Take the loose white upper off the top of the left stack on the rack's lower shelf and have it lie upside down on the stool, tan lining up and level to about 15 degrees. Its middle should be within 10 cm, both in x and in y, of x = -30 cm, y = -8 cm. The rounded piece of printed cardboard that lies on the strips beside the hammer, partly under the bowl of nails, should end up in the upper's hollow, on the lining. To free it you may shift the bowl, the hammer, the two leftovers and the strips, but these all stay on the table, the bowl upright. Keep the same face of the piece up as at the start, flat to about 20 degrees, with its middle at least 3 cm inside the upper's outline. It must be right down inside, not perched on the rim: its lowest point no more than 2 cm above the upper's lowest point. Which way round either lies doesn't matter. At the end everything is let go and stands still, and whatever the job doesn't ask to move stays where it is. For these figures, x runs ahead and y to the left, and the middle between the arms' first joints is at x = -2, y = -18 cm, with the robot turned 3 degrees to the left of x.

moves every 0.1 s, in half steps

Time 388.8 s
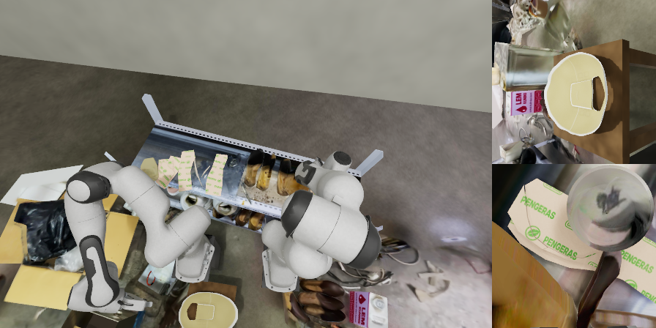C563 R594758350500600500527500404026e549630274 L401788225576565489436576509059e379679322

R551548504500540500500
R537534508501528498500
R531528509501524498500
R527524507501520498500
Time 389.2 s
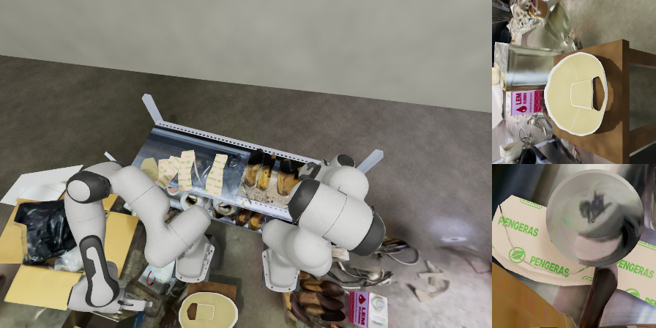C563 R598762349499600499514499401026e553630280 L401788225576565489436576509059e379679322

R528522506501520498500
R528522506501518498500
R528522504502516499500
R526522505502516499500
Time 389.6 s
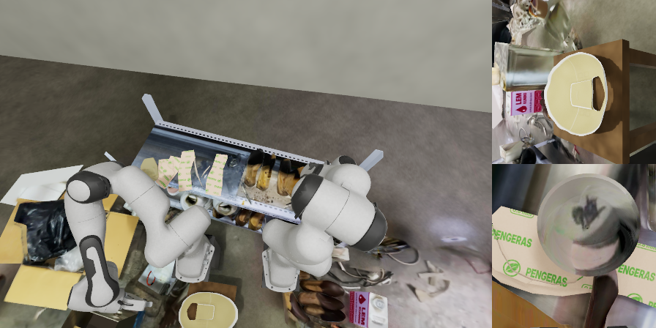C563 R601765349499600499505499400026e555630284 L401788225576565489436576509059e379679322

R526522505502516499500
R521518506501514498500
R517514507501510498500
R513510506502506499500
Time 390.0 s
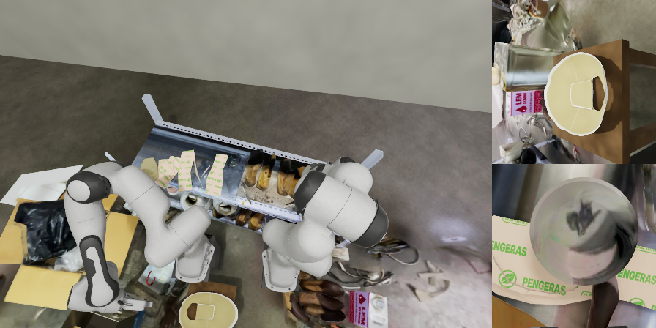C563 R602767349499600499500499400026e557631286 L401788225576565489436576509059e379679322

R510506507
R511506505
R509504505
R507506504
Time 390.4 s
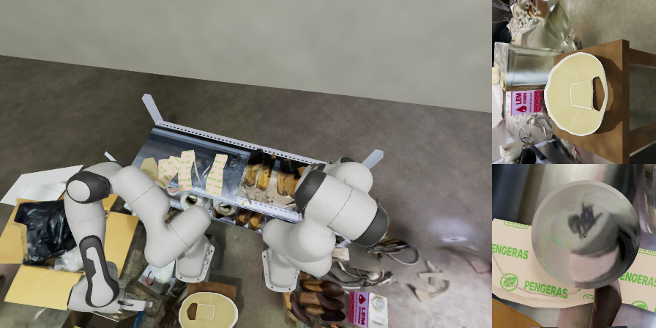C563 R603767349500600500499500400026e557631286 L401788225576565489436576508059e379679322

R505504504
R503502503
hold
hold
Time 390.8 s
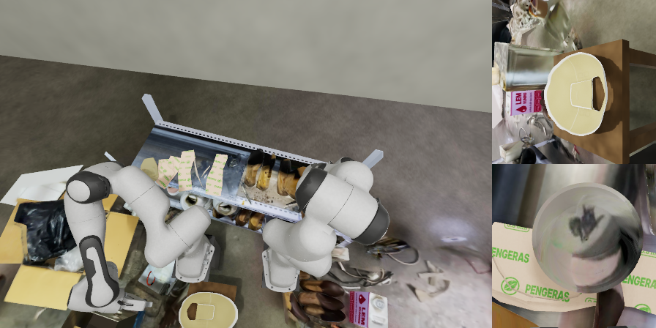C563 R604767350500600500499500400026e558631287 L401788225576565489436576508059e379679321

hold
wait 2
R494530500500504500500
R490558499500510500500
R488570499498512501500
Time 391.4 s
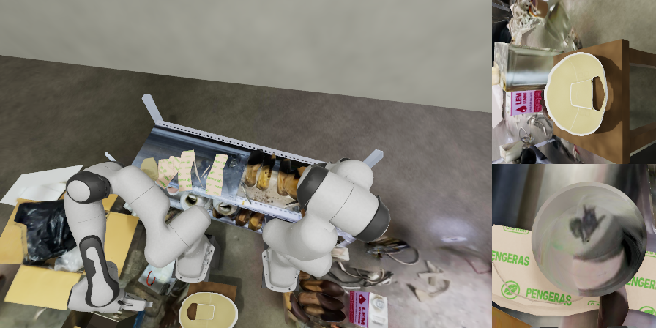C563 R604770350500600501496501400026e560632290 L401788225576565489436576509059e379679322

R482588499498512501500
R479598502498514501500
R480586505498512501500
R495576505498510501500
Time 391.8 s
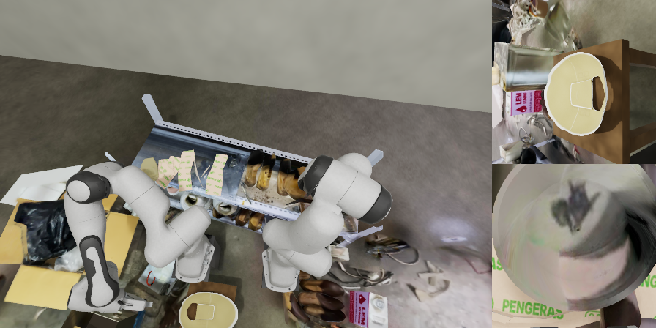C563 R602783349500600500489500401026e567636301 L401788225576565489436576509059e379679322

R510564507500508500500
R529542506
R543526503
R552514500
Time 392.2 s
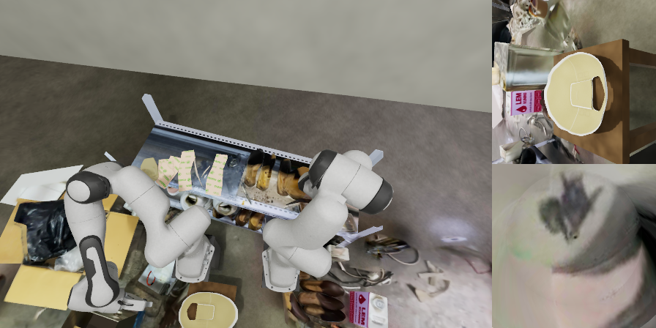C563 R606789348500600500485500401026e572641307 L401788225576565489436576509059e379679321

R556510499
R555512497
R553516496
R557516495
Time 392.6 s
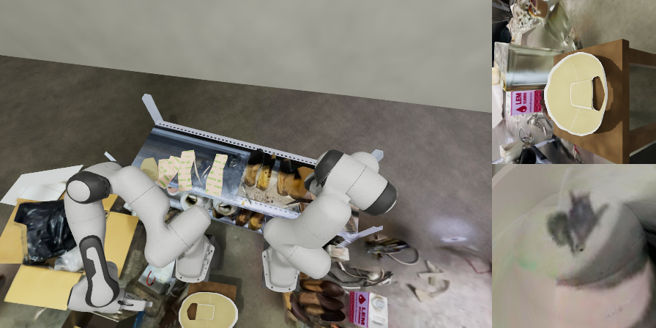C563 R614790347501600501484501401026e576642308 L401788225576565489436576509059e379679321

R561514496
R563510497
R557506497497496503500
R549504497496496505500
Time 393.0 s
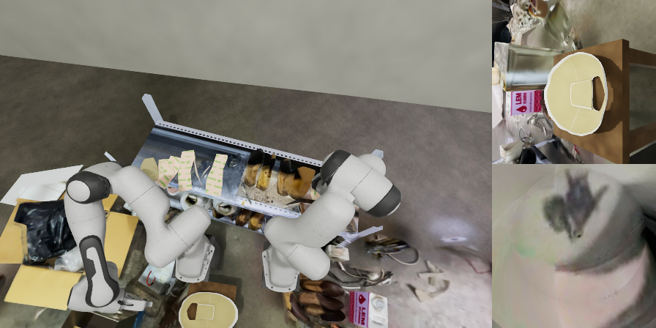C563 R624791346502600501483502401026e581645308 L401788225576565489436576509059e379679321

R531502500496494505500
R525502499496494505500
R521502498496494505500
R519502497496494505500
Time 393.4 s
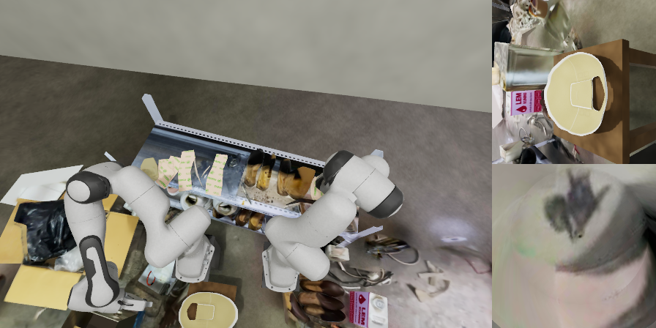C563 R628791346502600501484501401026e583646308 L401788225576565489436576509059e379679321

R519502497496496505500
R519502497496496505500
R519502497496496505500
R518502497496494505500
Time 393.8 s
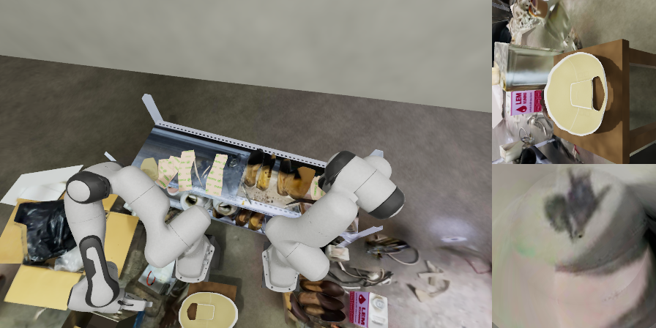C563 R631792346502600501483501401026e584646308 L401788225576565489436576509059e379679321

R513500497496494505500
R507500498497494503500
R503500497497496503500
R501500498497496503500
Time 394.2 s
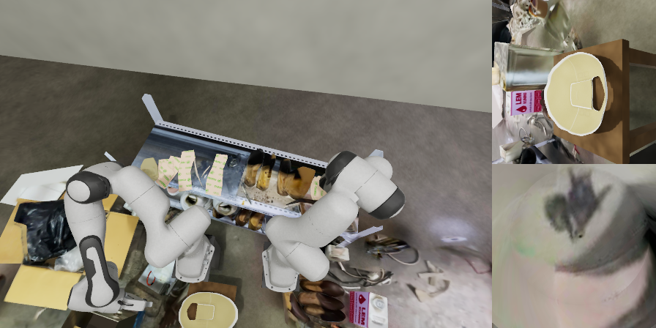C563 R632792346502600501484501401026e584646307 L401788225576565489436576509059e379679321

R485468502497494503500
R471434507497494503500
R452420524497490503474
R435414538499484502474
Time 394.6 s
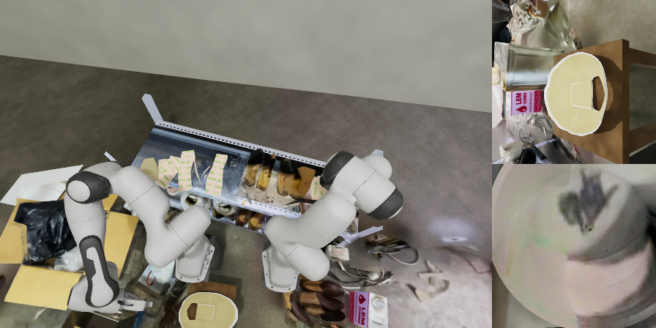C563 R630787349500600501486501401005e581644306 L401788225576565489436576509059e379679321

R432426535498486501490
R424438535498486501500
R426448534498486501500
R431454531496486501500
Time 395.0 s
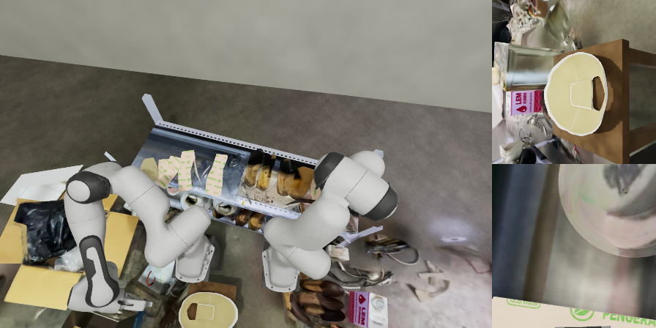C563 R622780356500600501494501400000e574640304 L401788225576565489436576509059e379679321

R447464519496490501500
R455468514496492501500
R460472510496492501500
R462472508496492501500
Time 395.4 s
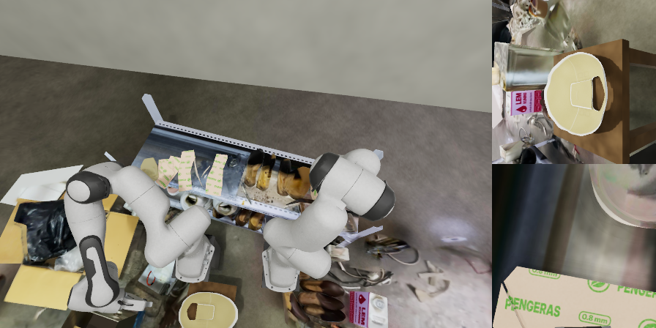C563 R617777360500600501498501400000e570638303 L401788225576565489436576509059e379679321

R464474509496492499500
R467474507496494499500
R469476506496494499500
R470476504
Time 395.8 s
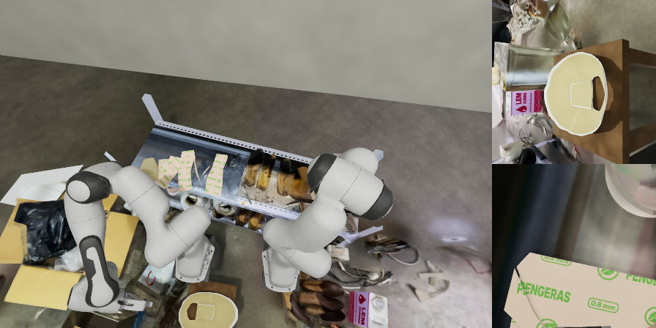C563 R614775363500600501501501400000e569638302 L401788225576565489436576509059e379679321

R470476502
R472476503496496499500
R475480499
R481482495
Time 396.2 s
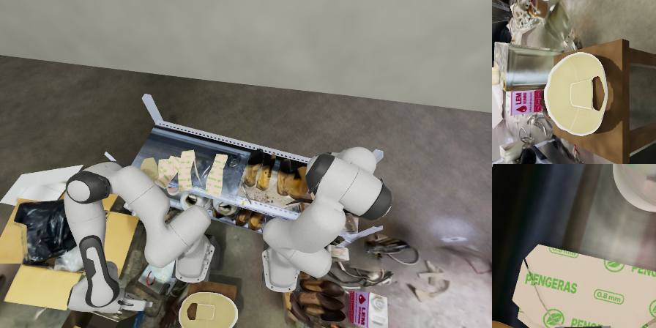C563 R612774364500600501503501400000e568637302 L401788225576565489436576509059e379679321

R484484491
R484486489
R486486490
R486486490
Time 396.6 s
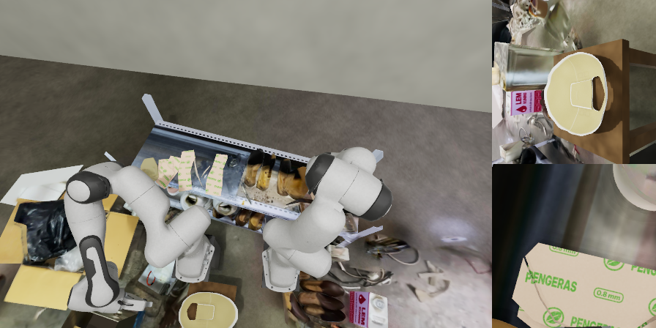C563 R612774364500600501503501400000e567637302 L401788225576565489436576509059e379679321

R486486492
R490488493
R493492496
R497498497
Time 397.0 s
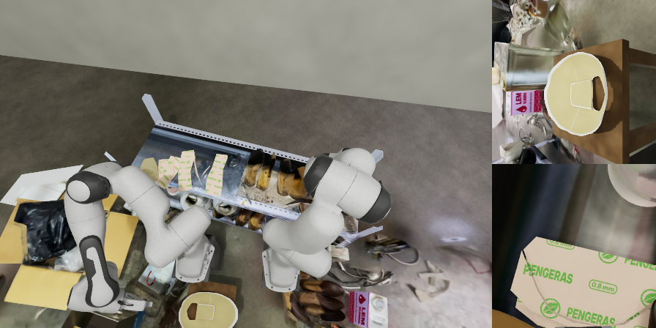C563 R610772363500600500503500400000e566636300 L401788225576565489436576509059e379679321

hold
R502504501
R504504501
R503504503
R503504503
R503504503
R503504503
R503504503
R503504503
R503534503
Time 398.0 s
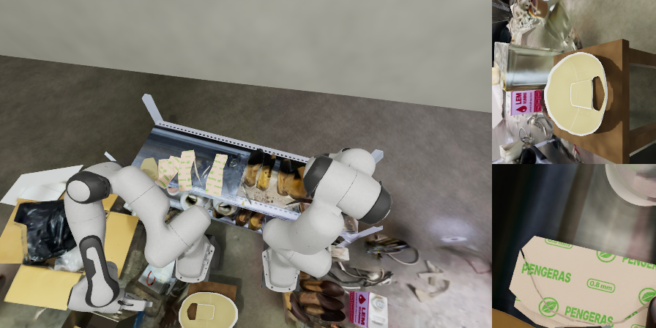C563 R610772363500600499503499400000e566636300 L401788225576565489436576509059e379679321

R503564503
R505580504
R507592506
R508590508
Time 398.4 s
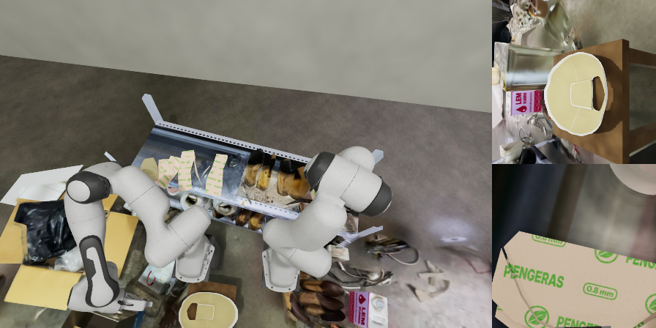C563 R609781362499600498503498400000e570639306 L401788225576565489436576509059e379679321

R508580510
R509568513
R509550513
R509540513
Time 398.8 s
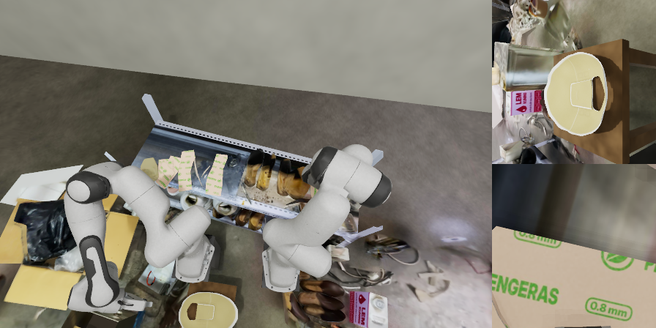C563 R609790362499600498503498400000e575644313 L401788225576565489436576509059e379679321

R507532512
R508528510
R506522510
R506522510
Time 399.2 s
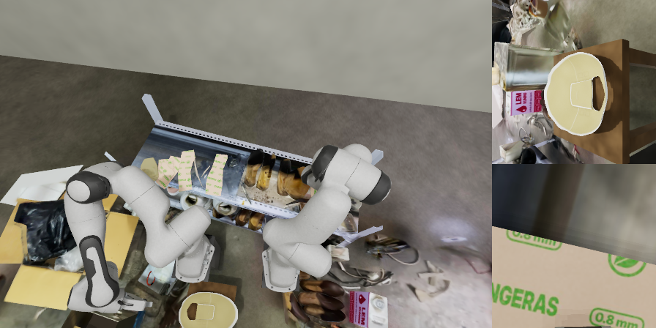C563 R609794362499600498503498400000e577647316 L401788225576565489436576509059e379679321

R506520508
R506520508
R506522508
R506516508
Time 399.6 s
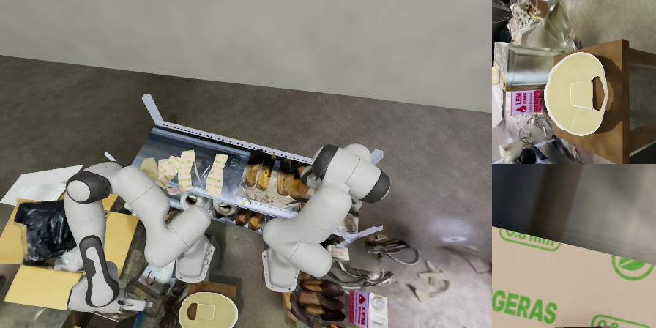C563 R610796362499600498503498400000e578648317 L401788225576565489436576509059e379679321

R506512508
R506510508
R506510508
R506510508
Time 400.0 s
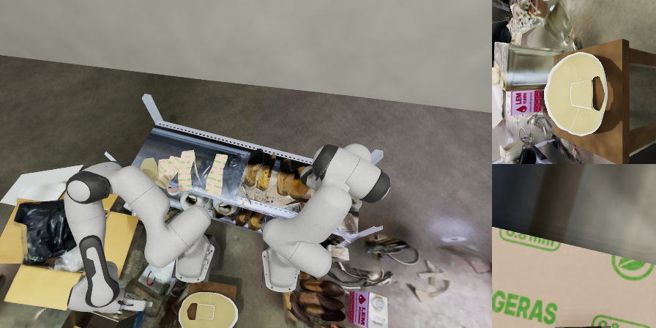C563 R610796362500600498503498400000e578649317 L401788225576565489436576509059e379679321

R504510507
R503510505
R503510505
R501510502
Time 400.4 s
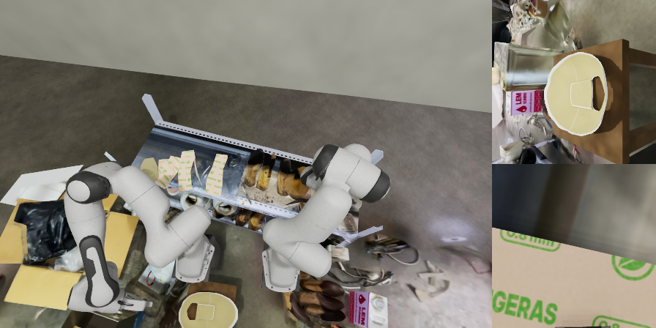C563 R610796363500600499503499400000e578649318 L401788225576565489436576509059e379679321

R501508502
R501508502
R501508502
R501508502
R501508502
R501508502
R501508502
R505506512
R510504524
R513504535
R517504542
R517504544
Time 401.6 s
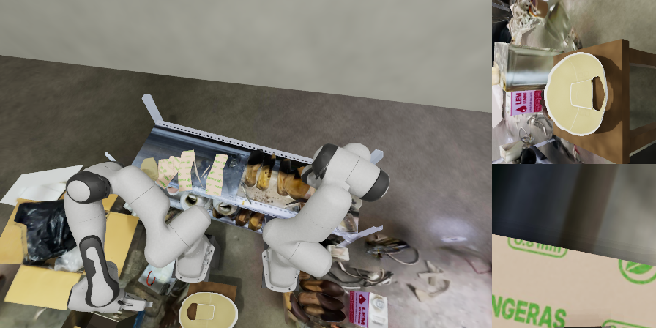C563 R612796367502600501504501400000e578650319 L401788225576565489436576509059e379679321

R516504546
R522504539
R526504532496502505500
R534504513496502505500
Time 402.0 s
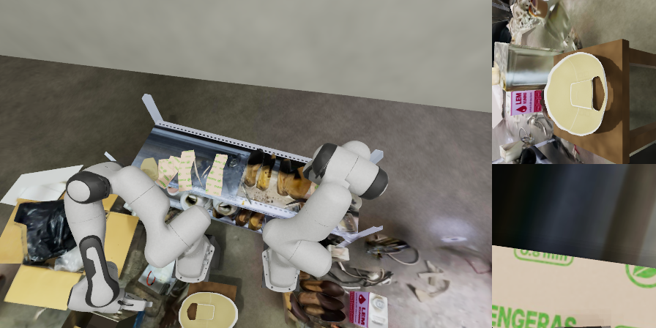C563 R615796373502600502504501400000e579652321 L401788225576565489436576509059e379679321

R538504498496502505500
R539504486496500505500
R539504480496500505500
R534504476494500507500
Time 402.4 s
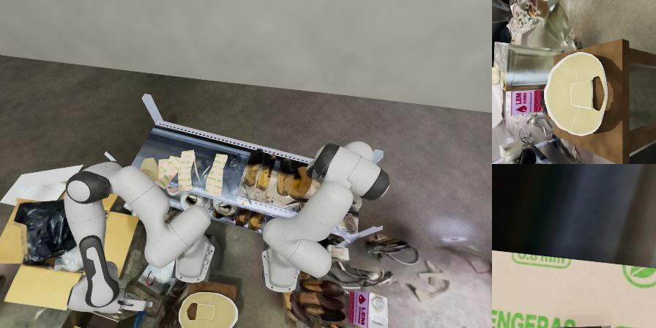C563 R621796373503600502503502400000e581653321 L401788225576565489436576509059e379679321

R522504479494500507500
R517504482496500507500
R515504483496500507500
R516504481496500507500
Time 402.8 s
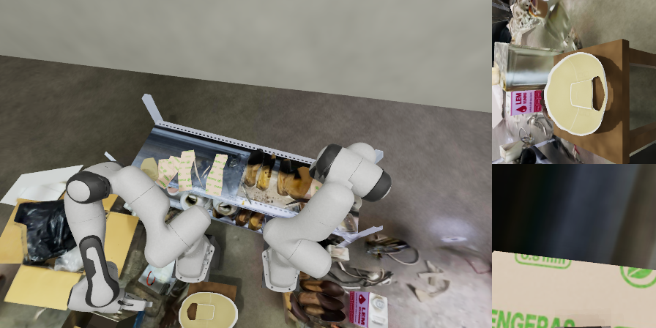C563 R624797371503600502503502400000e583653320 L401788225576565489436576509059e379679321

R516502481496498507500
R516502481496498507500
R509502484496500507500
R504502487496500507500
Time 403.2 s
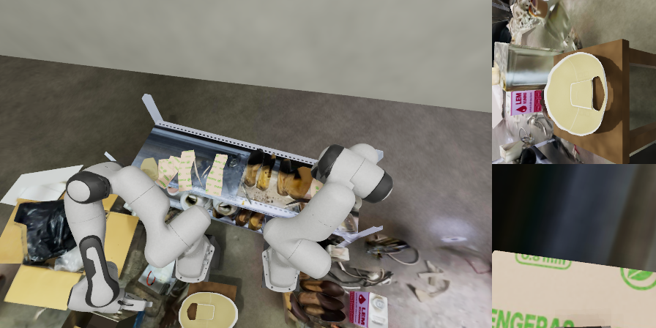C563 R626797370503600502503501400000e584654320 L401788225576565489436576509059e379679321

R499502489496500507500
R499500489496500507500
R499500489496500507500
R499500489496500507500
R498500491496498505500
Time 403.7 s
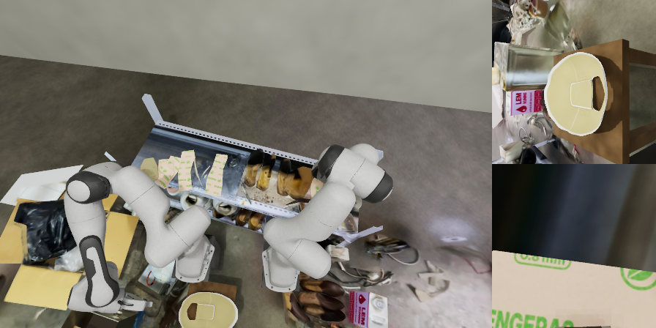C563 R626797370501600501503500400000e584654320 L401788225576565489436576509059e379679321

R496500491
R496500493
R495500495
R495500496
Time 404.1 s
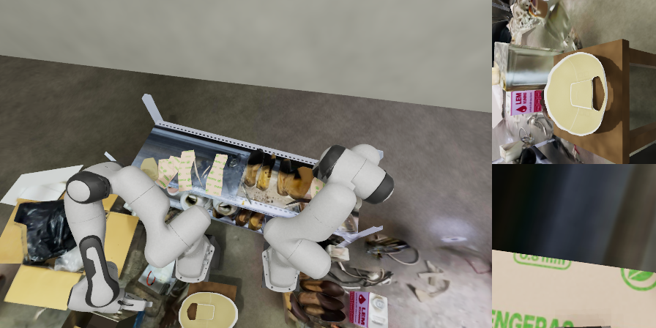C563 R626797369500600500504500400000e585654319 L401788225576565489436576508059e379679321

R495500496
R495500496
R495500496
R495500496
R495500496
R495500496
R495500496
R495500496
R496472499500498500540
R496444499500496500540
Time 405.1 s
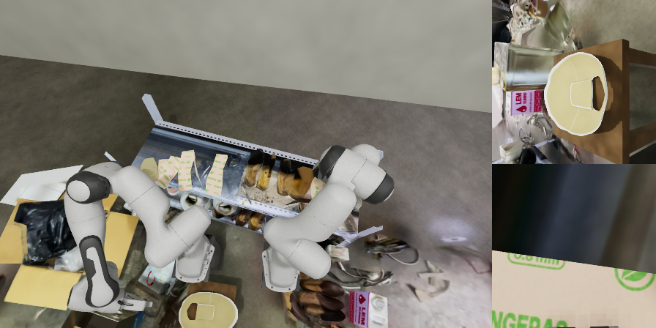C563 R626797369499600499504499400019e584653319 L401788225576565489436576508059e379679321

R497434503500478500540
R501426511502464499540
R504424516505452497531
R508428515505448495519
